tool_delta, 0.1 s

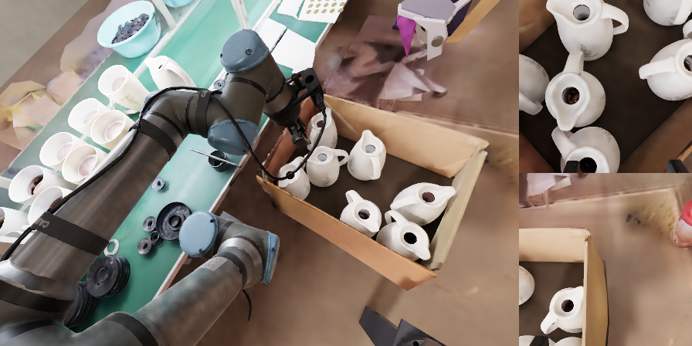R 459 330 68, 24 87 43, 84 3 -54, 88. L -16 541 347, 27 96 5, 21 0 -98, 56. Camera 764, -23 89 40, 97 25 0

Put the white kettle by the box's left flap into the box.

L466468469513500454499
